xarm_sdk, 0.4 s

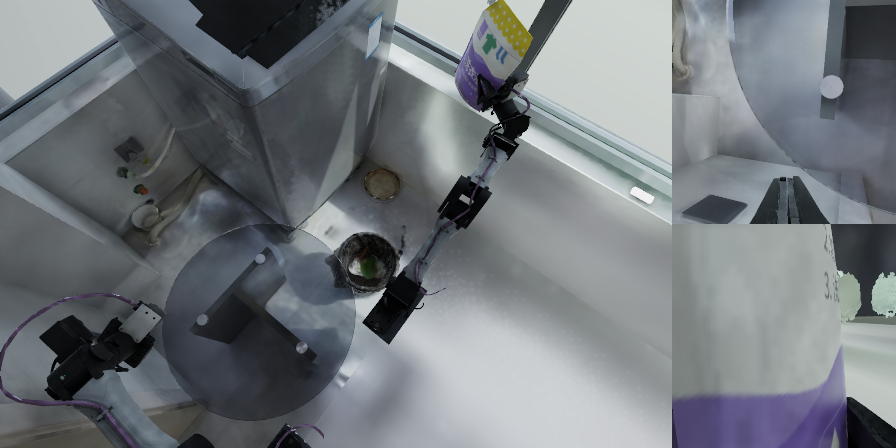R 171 -913 348, 87 -36 34, -38 -93 -2, 48. L 427 196 249, 28 -39 -88, -96 -8 -27, 0. Camera 11 -11 1116, 25 -31 -92, -78 -63 0
right.set_servo_cartesian([170.6, -913.0, 347.5, -2.7, -70.4, 160.5])
right.set_gripper_position(455)
left.set_servo_cartesian([426.7, 196.3, 249.3, -162.9, -23.1, -91.9])
left.set_gripper_position(0)

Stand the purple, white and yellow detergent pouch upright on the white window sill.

right.set_servo_cartesian([166.6, -913.7, 357.4, -0.5, -68.6, 156.6])
right.set_gripper_position(89)
left.set_servo_cartesian([426.8, 196.5, 249.2, -162.9, -23.0, -92.0])
